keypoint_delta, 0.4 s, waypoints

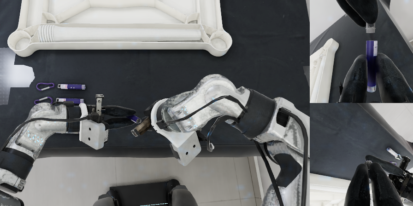R -2 573 115, -39 92 8, -70 -23 -68, 3. L -39 605 132, 93 35 11, -11 56 -82, 12. Camera 719, 3 96 26, 100 -3 0

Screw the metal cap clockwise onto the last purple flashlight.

R497503502494498495500500502 L499501499503492511500505492
